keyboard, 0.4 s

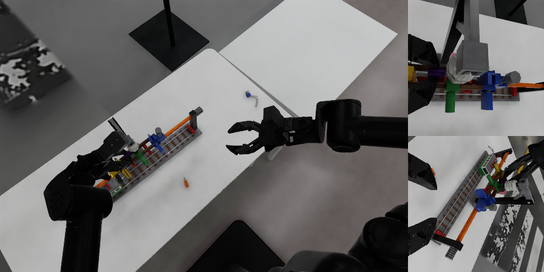R 86 786 319, -81 57 12, 16 1 99, 45. L -274 837 278, 19 86 48, 65 26 -71, 13. Camera 1053, 0 92 39, 100 0 0

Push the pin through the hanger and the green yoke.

L> a1 i1 q1 j1 x13
